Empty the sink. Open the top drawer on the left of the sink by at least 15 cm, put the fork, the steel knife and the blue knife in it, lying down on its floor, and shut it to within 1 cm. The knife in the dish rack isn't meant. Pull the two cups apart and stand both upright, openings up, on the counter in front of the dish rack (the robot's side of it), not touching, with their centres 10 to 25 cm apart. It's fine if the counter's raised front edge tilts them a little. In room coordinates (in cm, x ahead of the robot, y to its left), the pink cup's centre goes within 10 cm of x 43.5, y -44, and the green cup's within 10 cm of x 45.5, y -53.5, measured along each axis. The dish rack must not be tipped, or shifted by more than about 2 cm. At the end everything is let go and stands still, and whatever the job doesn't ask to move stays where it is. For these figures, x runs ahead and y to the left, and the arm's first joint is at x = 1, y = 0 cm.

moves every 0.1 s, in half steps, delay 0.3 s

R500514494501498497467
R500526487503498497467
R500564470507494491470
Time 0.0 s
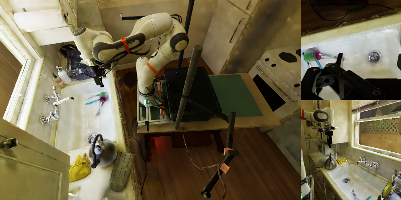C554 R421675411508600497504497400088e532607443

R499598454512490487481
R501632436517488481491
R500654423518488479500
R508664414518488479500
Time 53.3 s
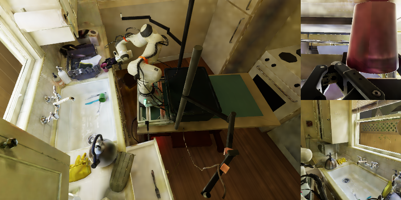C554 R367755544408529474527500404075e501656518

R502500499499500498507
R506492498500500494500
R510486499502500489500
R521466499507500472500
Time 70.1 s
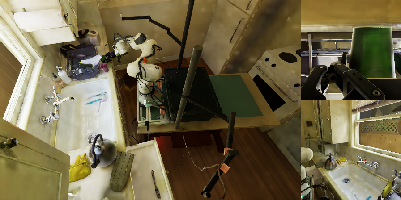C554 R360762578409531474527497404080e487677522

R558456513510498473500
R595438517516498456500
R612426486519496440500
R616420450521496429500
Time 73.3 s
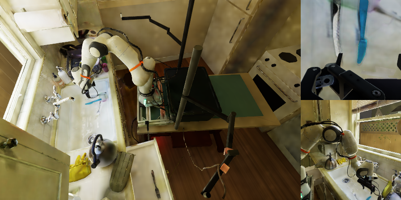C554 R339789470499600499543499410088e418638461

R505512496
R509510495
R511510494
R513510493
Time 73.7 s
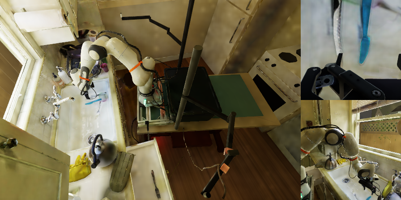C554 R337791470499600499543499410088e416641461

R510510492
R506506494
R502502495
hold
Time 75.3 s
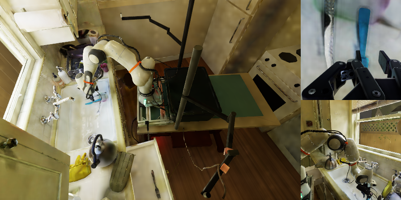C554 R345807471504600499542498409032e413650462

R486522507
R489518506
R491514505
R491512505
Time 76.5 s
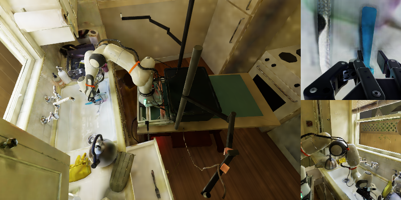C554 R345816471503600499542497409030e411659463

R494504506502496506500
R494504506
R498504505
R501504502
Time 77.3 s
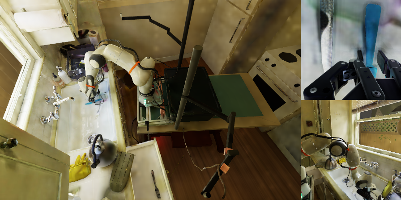C554 R344817472501600499542499409030e410660463

R504504501500500500470
R504504501500500500470
R506504498499500498473
R508504493499500498483
R507504491499498496487
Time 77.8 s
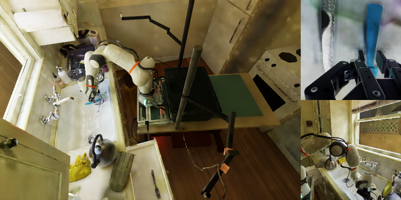C554 R343817472500600500543500409022e410660463

R507504491499500496487
R507504491499500496487
R507504491
R507504491
R507504491
R507504491
R507492489
R508480487
R509450484
R512420481
R515398482
R519388481
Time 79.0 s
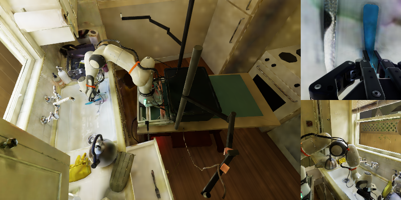C554 R343816472500600500543500410013e411658462

R525396481496502495490
R529410479496502495490
R531430480495504493490
R530446483495504493490
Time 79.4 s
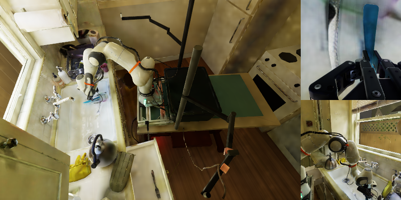C554 R341807472498600501544502410013e412653461

R527462486495504493490
R523470488495504493490
R521476488495506493490
R519478489496506495490
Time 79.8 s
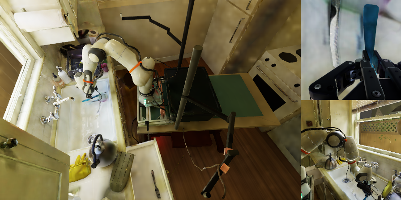C554 R342799470498600501545502411013e414645460

R519478489496506495490
R518478490496506495490
R516478490496504495490
R510482492
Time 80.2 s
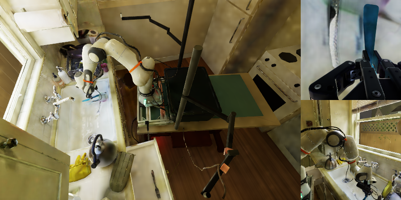C554 R343799470499600501544501410013e415644460

R506490498
R503498501
R501504502
R499506503
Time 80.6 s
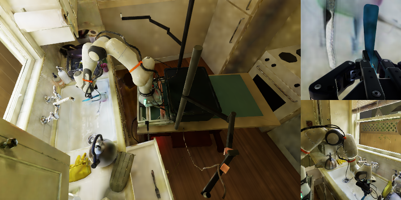C554 R344796469501600500543499410013e415642460

R498506501
R496506499
R496506499
R496506499
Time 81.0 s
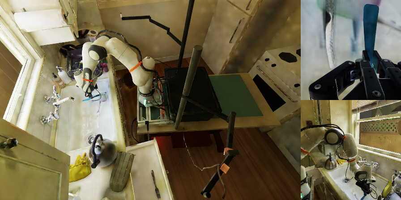C554 R345795469501600499542499409013e416641461

R496506501
R496506501
R496504501
R494504502
R494502502
R494502502
R494502502
R496502501
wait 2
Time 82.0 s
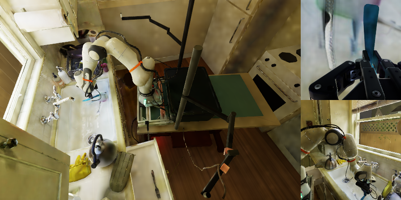C554 R345796469502600499542499409013e416641461

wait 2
R507490489500496500490
R514480480502492499490
R538452451501482497490
R561426425505474496490
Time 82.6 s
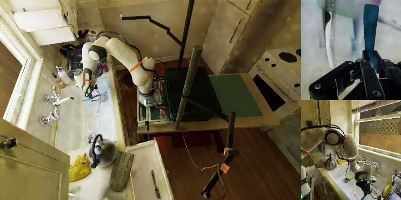C554 R345796469501600499543499410013e416641460

R587394399506466494490
R605370384507460491490
R618360378507458491490
R630358382507456489490
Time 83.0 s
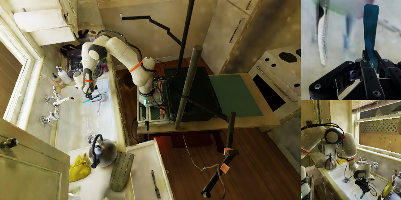C554 R348791460502600500552498415013e418635457

R640366387509454488490
R646376391511454488490
R652390391511454490490
R654400390511454490490
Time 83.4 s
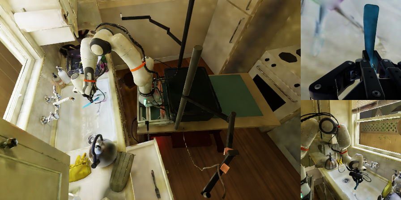C554 R360775439505600501570497429013e428620448

R657412391512454492490
R656422394512454492490
R657436398512454492490
R658446400510456492490
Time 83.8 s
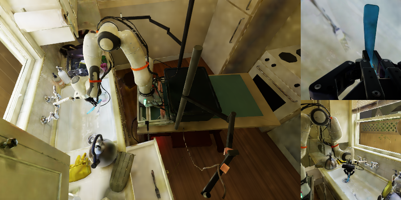C554 R376763421509600504583495445013e440609440

R656458400510458492490
R654464403511458494490
R652470402511458494490
R648472403511458494490
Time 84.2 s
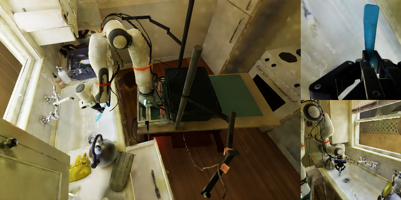C554 R400756398512599510595492470013e455601432

R644474402511460494490
R639476402509460497490
R635478397508464497490
R631480392506470500490
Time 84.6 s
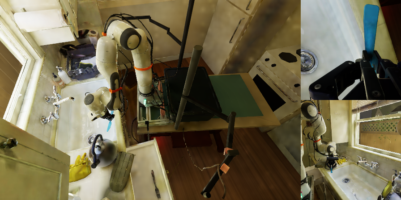C554 R420754381513598514599489490013e463599426

R626482383504476501490
R624488376504480499490
R619494369502484499490
R617500363500486500490e458534434
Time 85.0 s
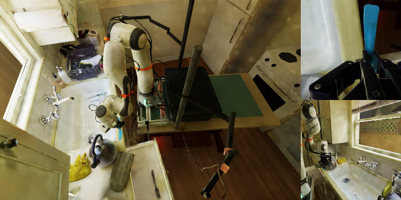C554 R444751361510598518598487514013e467599420

R614506360498492501490e456542424
R611510357497496503490
R605512354496500506490
R600514352494504506490
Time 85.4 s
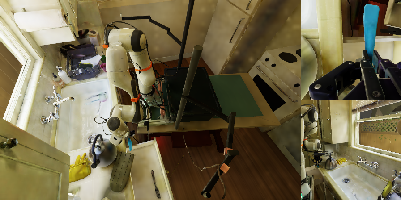C554 R463749339508598516596488526013e465602412

R597518349492506507490
R595520348492506507490
R590536347493508509490
R588552348493508509490
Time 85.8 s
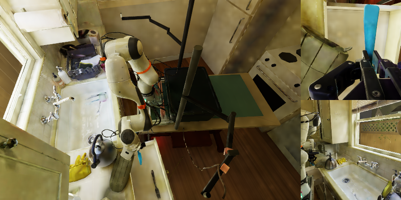C554 R478749319506599510595491529013e462608402

R571592360493508511490
R559628373495508510490
R533664401499508509490
R514688421500506506490
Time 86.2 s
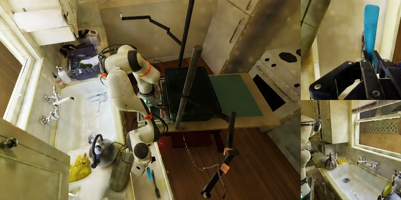C554 R493752297504600502595495529013e463619387

R499694439499506504490
R492694448499506503490
R492676454498506505490
R495658457498506505490
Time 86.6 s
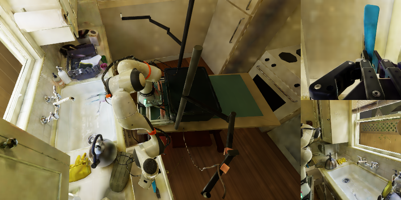C554 R499774284502600502596497529013e466637371

R499634462498504505490
R501616468498504505490
R499594473496502506490
R498578477496502506490
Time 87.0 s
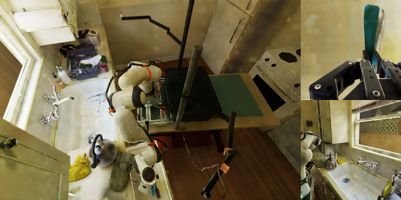C554 R498802280503600502596496528013e467660363

R498556482496500508490
R499540485498500507490
R500522487498498507490
R499512490498498507490
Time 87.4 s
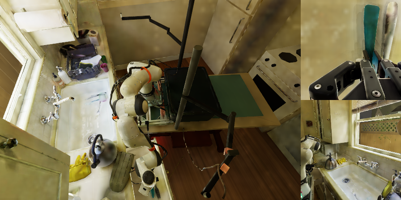C554 R498815279503600502597496526013e469672360

R497504492498498507490
R496502495498498507490
R495502498498498507490
R496502499500498506490
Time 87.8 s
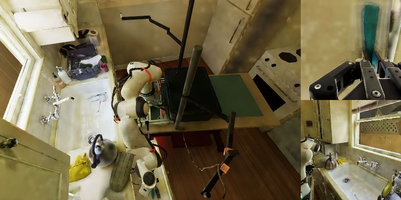C554 R498817277503600501597497526013e470675360

hold
hold
hold
hold
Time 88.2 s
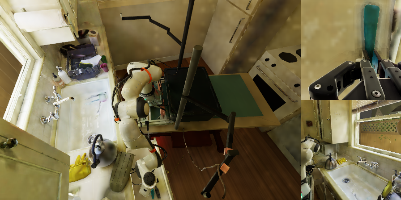C554 R498818277502600501596498527013e471675360

hold
R498498501500502500525
R499498503500502500525
R499482503500502500524
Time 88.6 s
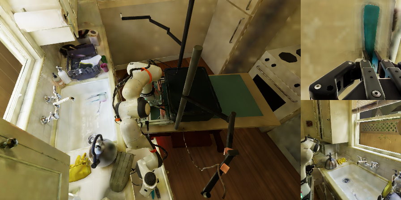C554 R498818277501600501596499527013e472676360

R501468502500502500515
R500422506500500500506
R502380512
R504336528
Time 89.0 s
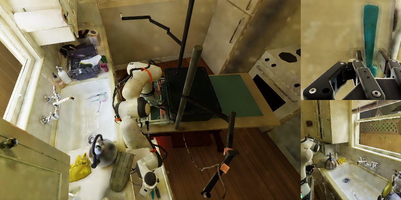C554 R498818276500600501596500527035e472674360

R503308545
R502294565506500498500
R501292580508500497500
R491300601509500497500
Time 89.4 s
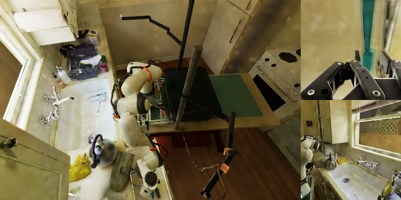C554 R499800273500600498596501526038e470661362

R484308616509500497500
R460336644513498495500
R439358664515496495500
R417400684517494494500
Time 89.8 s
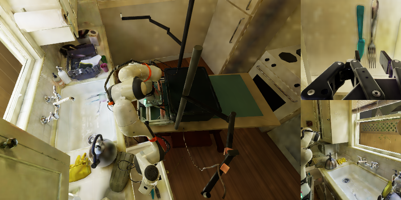C554 R499775277500600498597500525038e467641369

R403432693519494493500
R396458698519492493500
R397472695518492491500
R397478689516494492500
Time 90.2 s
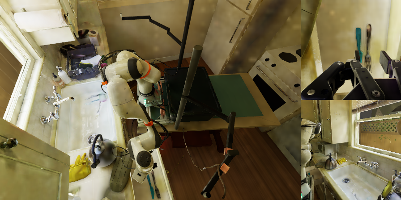C554 R488754298503600506597496523038e462620386

R399480682514496493500
R397480677511500494500
R398480672509502495500e562434597
R394482667506508498500
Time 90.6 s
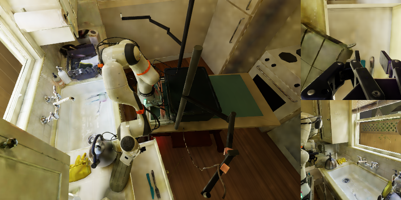C554 R471753324507598516597490522038e459609401

R389484660502510499500
R383488656499516503500
R380492653498520505500
R377496650496524506500
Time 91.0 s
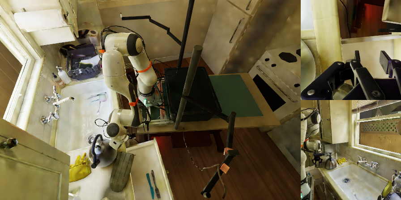C554 R455752348511597523598485515038e463602413

R378498647496528506500
R376500641494532508500
R375502638493534509500
R374504636493536509500
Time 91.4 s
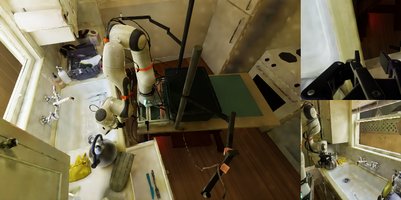C554 R435752370512597522599488500038e467598421

R374506636493536511500
R374510636493536511500
R375514631493536509500
R374522630493536509500
